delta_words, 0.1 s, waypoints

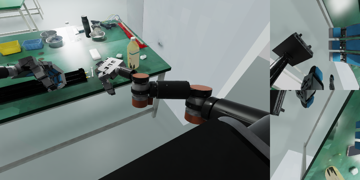R -136 529 531, 27 96 1, 22 -5 -97, 142, tips -102 -34 149, -164 -201 127, -135 -219 125, -105 -237 123. L -374 439 427, 42 75 -51, -17 62 77, 32, tips -100 66 135, -97 112 133, -69 124 130, -41 137 124. Base. Head -26 47. Camera 616, 0 73 68, 100 0 0

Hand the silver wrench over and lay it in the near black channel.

R away 1 tipaway 0 close 1t500500500i500500500m500500500r500500500 L right 0 open 2t500501499i501499500m501499499 B526513495
